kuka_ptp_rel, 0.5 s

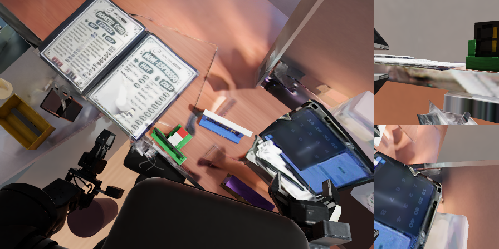R joints 70 -9 -6 -150 -7 4 4, 253 -222 214, 94 17 -28, 17 -98 0, 107. L joints 46 31 -12 -88 -63 3 54, 207 311 6, 99 -13 -1, -1 -5 -100, 32. Camera 154 28 853, 19 6 -98, 31 -95 0

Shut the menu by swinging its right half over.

L: PTP_REL {A1 -1.08, A2 -0.06, A3 -0.61, A4 0.22, A5 -1.59, A6 1.27, A7 -0.81}
L: GRIP(31.9)
